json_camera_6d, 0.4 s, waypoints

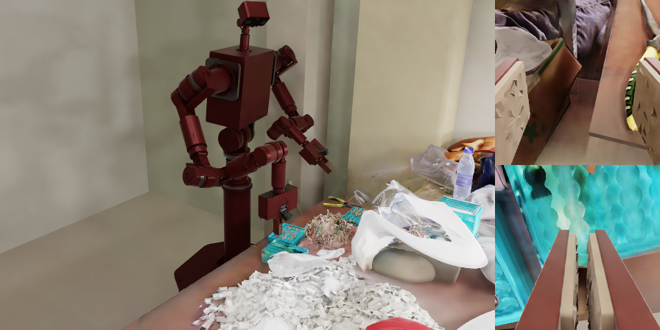R 101 217 1632, 1 94 34, -73 24 -64, 3. L 355 16 2122, 69 72 -7, -41 31 -86, 37. Base. Head -34 57. Camera 863, 0 -94 -34
{"right": {"position": [0.101, 0.217, 1.632], "rotation": [0.687, 0.244, -0.684, -0.727, 0.238, -0.644], "gripper": 0.003}, "left": {"position": [0.355, 0.016, 2.122], "rotation": [0.594, -0.619, -0.513, -0.414, 0.311, -0.855], "gripper": 0.037}, "base": [0.000, 0.000, 0.000], "head": [-0.594, 1.000]}

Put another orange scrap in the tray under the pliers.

{"right": {"position": [0.113, 0.209, 1.612], "rotation": [0.680, 0.244, -0.692, -0.734, 0.235, -0.638], "gripper": 0.000}, "left": {"position": [0.355, 0.016, 2.122], "rotation": [0.591, -0.616, -0.521, -0.421, 0.315, -0.851], "gripper": 0.037}, "base": [0.000, 0.000, 0.002], "head": [-0.593, 1.000]}
